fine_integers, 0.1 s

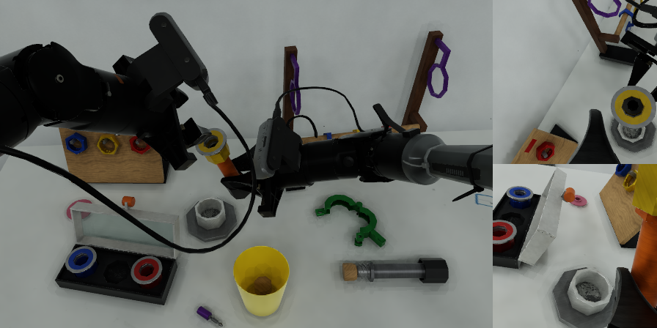R 450 69 110, 27 89 -38, 95 -19 23, 22. L 414 113 253, 63 -40 -66, -76 -51 -41, 50. Camera 10 33 579, 70 2 -71, -1 -100 -4
45027,6881,10958,-16091,-15530,-13049,2178,41438,11263,25340,-23998,15549,-12830,5035

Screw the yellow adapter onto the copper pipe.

44113,10390,10342,-16224,-14080,-11614,0,40439,14302,23299,-28034,11650,-12160,4993
